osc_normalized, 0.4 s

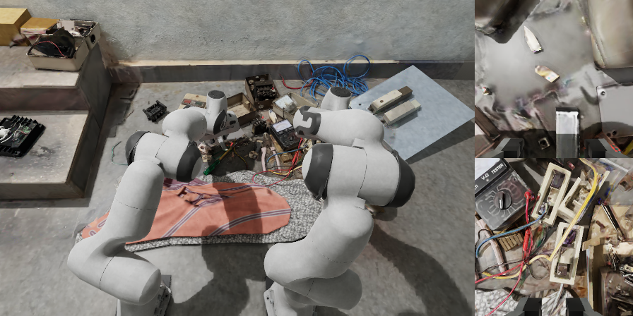R 541 -387 208, 0 0 -100, -18 -98 0, 17. L 678 31 40, -3 -1 -100, 40 -92 0, 46. Camera -179 -43 1141, 56 -1 -83, 2 -100 3

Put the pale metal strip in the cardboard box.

[0.000, 0.000, 0.000, 0.000, 0.000, 0.000, 0.52, 0.002, 0.003, 0.002, 0.002, -0.005, -0.001, -0.23]
